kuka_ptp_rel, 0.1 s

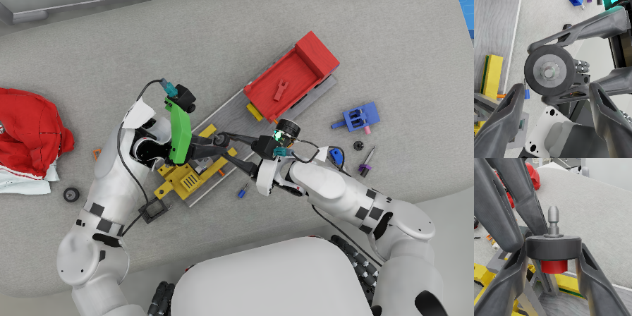R joints -35 -29 53 -1 47 3 4, 310 -1 153, 59 78 -18, 77 -62 -16, 29. L joints -67 26 -60 25 -101 -12 67, 312 19 169, -11 -76 -64, -58 -47 67, 41. Camera 204 9 1023, 9 -3 -100, -22 -97 1

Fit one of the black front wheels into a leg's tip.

R: GRIP(0.0)
L: PTP_REL {A1 0.05, A2 -0.03, A3 -0.04, A4 -0.12, A5 0.02, A6 0.10, A7 -0.05}
L: GRIP(41.2)
